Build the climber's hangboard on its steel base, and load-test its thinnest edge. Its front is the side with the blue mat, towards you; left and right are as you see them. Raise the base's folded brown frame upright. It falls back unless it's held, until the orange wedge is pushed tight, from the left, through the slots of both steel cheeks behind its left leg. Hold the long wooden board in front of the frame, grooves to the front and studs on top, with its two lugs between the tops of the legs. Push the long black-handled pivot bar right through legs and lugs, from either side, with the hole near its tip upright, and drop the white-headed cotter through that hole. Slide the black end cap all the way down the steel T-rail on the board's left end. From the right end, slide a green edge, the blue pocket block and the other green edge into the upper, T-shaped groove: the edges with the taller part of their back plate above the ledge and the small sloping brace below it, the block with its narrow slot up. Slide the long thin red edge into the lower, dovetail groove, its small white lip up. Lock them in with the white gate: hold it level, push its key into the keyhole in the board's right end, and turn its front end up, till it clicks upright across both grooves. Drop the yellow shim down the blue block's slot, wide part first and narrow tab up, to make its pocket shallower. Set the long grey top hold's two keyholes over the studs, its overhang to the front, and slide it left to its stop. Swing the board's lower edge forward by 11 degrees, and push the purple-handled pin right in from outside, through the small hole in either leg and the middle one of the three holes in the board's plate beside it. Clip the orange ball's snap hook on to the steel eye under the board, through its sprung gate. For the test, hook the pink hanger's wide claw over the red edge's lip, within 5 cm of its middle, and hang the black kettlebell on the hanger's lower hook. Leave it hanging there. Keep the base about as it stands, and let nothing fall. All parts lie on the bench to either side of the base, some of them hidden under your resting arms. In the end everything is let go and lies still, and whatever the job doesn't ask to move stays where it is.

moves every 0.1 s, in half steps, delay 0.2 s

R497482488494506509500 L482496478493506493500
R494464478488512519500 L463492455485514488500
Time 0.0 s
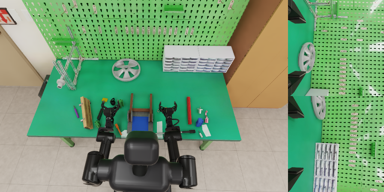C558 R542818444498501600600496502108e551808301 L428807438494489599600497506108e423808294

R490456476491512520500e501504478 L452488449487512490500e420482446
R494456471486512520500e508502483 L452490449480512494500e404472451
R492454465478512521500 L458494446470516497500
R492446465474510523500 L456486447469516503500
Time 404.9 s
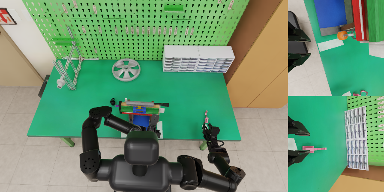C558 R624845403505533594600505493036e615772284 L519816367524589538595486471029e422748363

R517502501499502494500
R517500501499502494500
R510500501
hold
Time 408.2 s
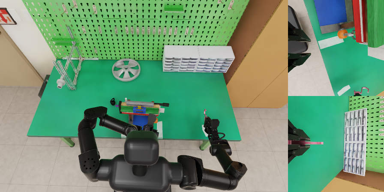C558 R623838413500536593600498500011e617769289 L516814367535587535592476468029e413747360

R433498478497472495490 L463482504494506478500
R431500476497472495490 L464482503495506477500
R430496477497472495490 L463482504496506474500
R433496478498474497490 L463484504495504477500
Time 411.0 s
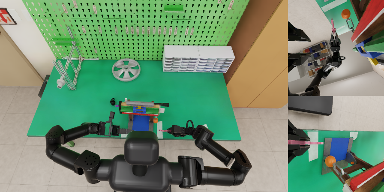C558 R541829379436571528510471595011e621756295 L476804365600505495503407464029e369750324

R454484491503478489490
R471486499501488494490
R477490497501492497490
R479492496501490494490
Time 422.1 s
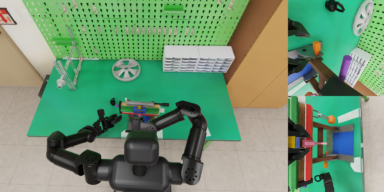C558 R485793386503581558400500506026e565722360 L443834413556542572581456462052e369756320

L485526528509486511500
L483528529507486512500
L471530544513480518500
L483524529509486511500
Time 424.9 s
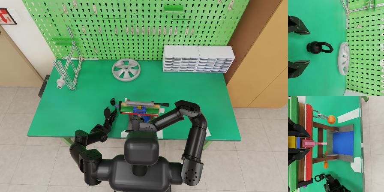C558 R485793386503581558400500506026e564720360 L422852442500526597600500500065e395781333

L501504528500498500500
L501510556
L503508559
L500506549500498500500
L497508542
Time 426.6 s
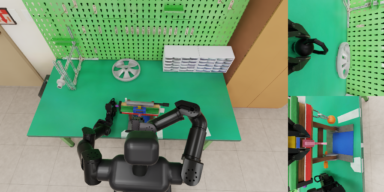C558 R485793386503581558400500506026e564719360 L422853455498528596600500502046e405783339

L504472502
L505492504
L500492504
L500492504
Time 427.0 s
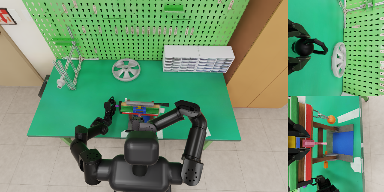C558 R485793386503581558400500506026e564719360 L422845454499527596600500501046e396777338

L500492504
L502492503
L502494503
L499496503
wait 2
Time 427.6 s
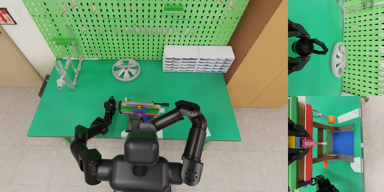C558 R485793386503581558400500506026e564719360 L422844454499527596600500501046e395776338

L515490474500508500490
L530482449500518500490
L530482435498522501490
L515492456498514501490
L519490458500514500490
L530484446500520500490
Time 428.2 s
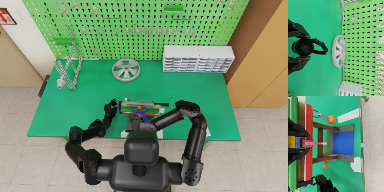C558 R485793386503581558400500506026e564719360 L427841445510527596599500490046e388772334

L535484434497524499490
L519490455498516501490
L520492457500516500490
L532488445500522500490
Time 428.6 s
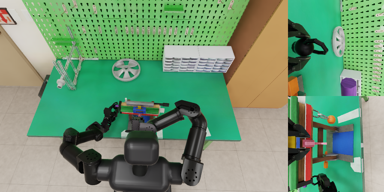C558 R485793386503581558400500506026e564719360 L433837435523526594597500476046e381768330

L535488439497526499490
L534488441497526499490
L536488440500528500490e475488471
L531492448500524500490e482492474
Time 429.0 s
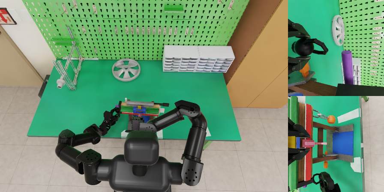C558 R485793386503581558400500506026e564719360 L441834424540526588591500459046e376765326

L530494449497524499490
L535490443498528501490
L532490452498522501490
L532492452499522498490
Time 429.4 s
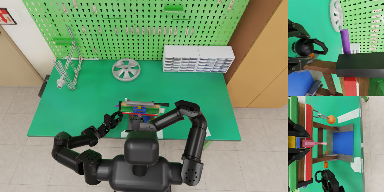C558 R485793386503581558400500506026e564719360 L447832414554526580583500444046e373763322

L538490444499528498490
L532492450498524501490
L537494456498520501490
L550494455500520500490
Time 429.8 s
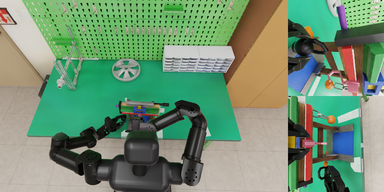C558 R485793386503581558400500506026e564719360 L455830404568526568571500429046e371760320

L560496449499522498490
L538498467499514498490
L545500477497508499490
L559504478498508501490
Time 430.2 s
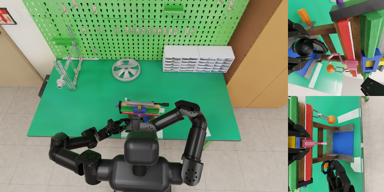C558 R485793386503581558400500506026e564719360 L464829396577526558561500420046e371760321

L575500470499512498490e516524511
L551502480499508498490e512522504
L540504492
L538508498
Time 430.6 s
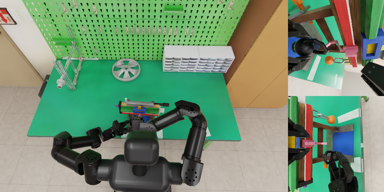C558 R485793386503581558400500506026e564719360 L474829392580527554556501417046e373762323

L539508499
L532508502
L526506500
L521504499
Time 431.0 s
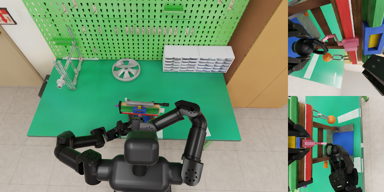C558 R485793386503581558400500506026e564719360 L481830392581526553555500416046e376765325

L518504498
L516504499
L518504498
L518504498
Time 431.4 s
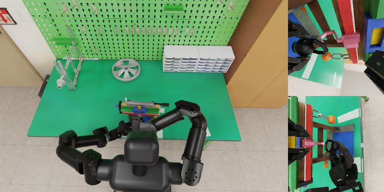C558 R485793386503581558400500506026e564719360 L485830392581526553555500416046e378767327

L512504497
L505504497
hold
hold
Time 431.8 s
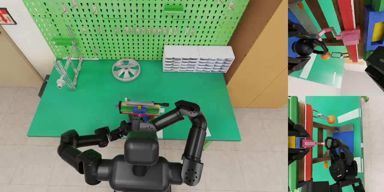C558 R485793386503581558400500506026e564719360 L487831393581526553555500416046e380768328

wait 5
L502502518499502498490
L501506537
L498502532
L499500529
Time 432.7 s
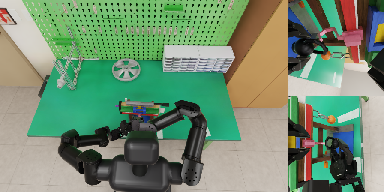C558 R485793386503581558400500506026e564719360 L488832394581527552554499416046e380768329

L502502529
L501502532
L501498521
L500504512
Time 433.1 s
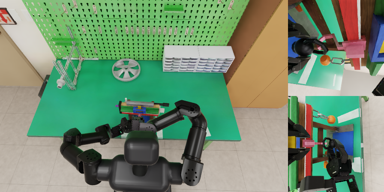C558 R485793386503581558400500506026e564719360 L488833400581527552554499416046e383770331

L501510509
L501514509
L499512506
L499512503
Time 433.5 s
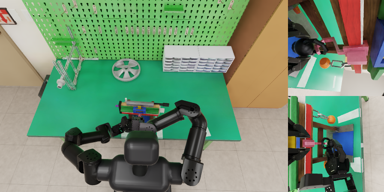C558 R485793386503581558400500506026e564719360 L488834402581526552554499416046e384771332

L498512501
L499510498
L499506498
hold
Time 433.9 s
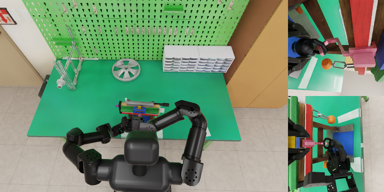C558 R485793386503581558400500506026e564719360 L488837403581526552555499416046e386772332

hold
hold
hold
L499502498499502498523
L500502500499500498523
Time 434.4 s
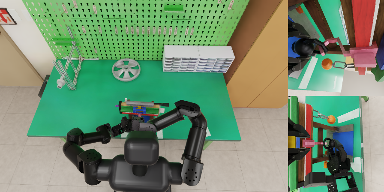C558 R485793386503581558400500506026e564719360 L488837403581526552554499416046e386772332

L498504501498500501519
L496508498498500501506
L498504497
hold
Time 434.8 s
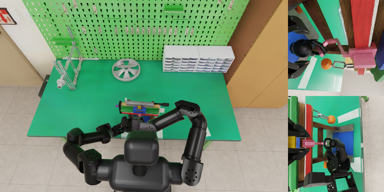C558 R485793386503581558400500506026e564719360 L488836403582525552554499416067e386772332

hold
hold
L474494485
L451486469
L440484464
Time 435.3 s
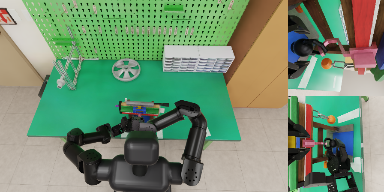C558 R485793386503581558400500506026e564719360 L487836402582525552554498416068e385772332

L452486468
L463488474
L479492485
L483494487
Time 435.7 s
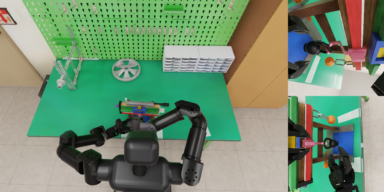C558 R485793386503581558400500506026e564719360 L477834396582525552554498416068e378767326

L484492486
L480494486
L485494488
L488496491
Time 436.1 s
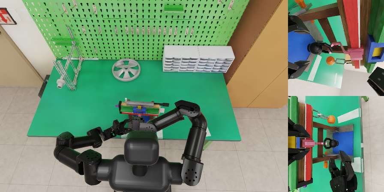C558 R485793386503581558400500506026e564719360 L473832394582525552554498416068e375765323

L489496490
L489494490
L488494488
L491496494
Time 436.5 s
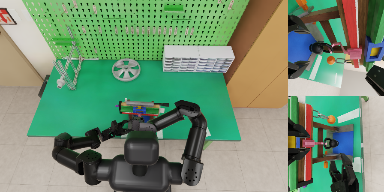C558 R485793386503581558400500506026e564719360 L471831392581525552554498416068e373764322

L498500497
hold
hold
hold
